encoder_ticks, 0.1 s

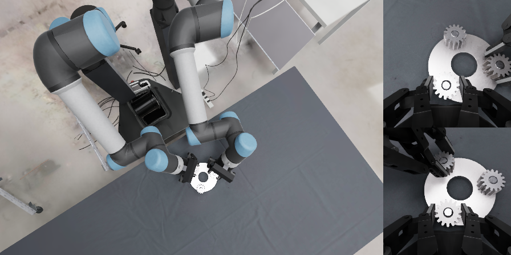R joints -185 -42 82 -154 -69 -38, 819 -97 36, 41 33 -85, 62 -79 -1, 39. L joints -200 -25 47 -134 -113 43, 888 -30 39, 20 -49 -85, -92 -39 0, 39. Camera 769 -83 926, -14 9 -99, 55 83 0
-59,1570,2979,293,1268,1610,39,-225,1761,2577,524,764,2535,39

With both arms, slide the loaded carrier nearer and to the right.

-60,1563,2983,298,1268,1609,18,-227,1753,2584,524,764,2533,19
